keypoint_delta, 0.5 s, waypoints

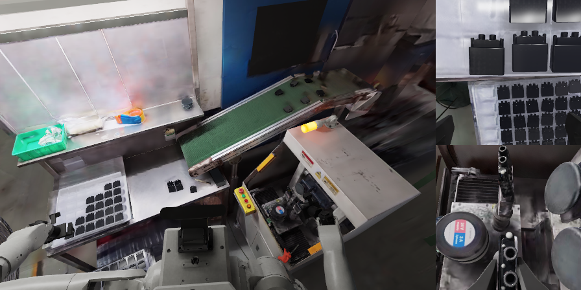R 505 1166 543, -18 70 69, 93 -11 36, 16. L -848 1206 387, -7 97 21, 94 -1 35, 89. Camera 1324, 0 76 66, 100 0 0

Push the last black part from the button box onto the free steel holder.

R506506510515498506485502494 L499500499506499503498502500
